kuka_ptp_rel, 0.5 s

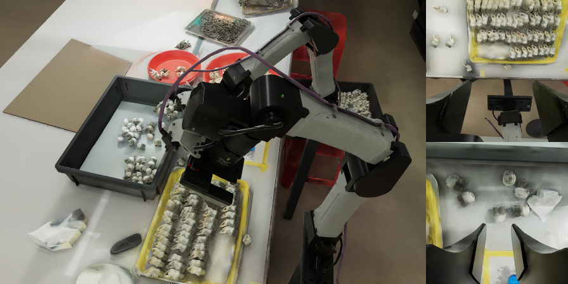R joints 35 109 77 -28 20 30, 382 -31 75, 57 -1 -82, 0 -100 1, 34. L joints 11 85 110 -88 5 9, 271 295 321, 47 1 -88, 1 -100 -1, 87. Camera 191 660 908, 14 -62 -77, -98 -21 -1

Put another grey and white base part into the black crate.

R: PTP_REL {A1 -0.55, A2 1.90, A3 -3.36, A4 8.67, A5 -2.09, A6 -4.47}
R: GRIP(32.7)
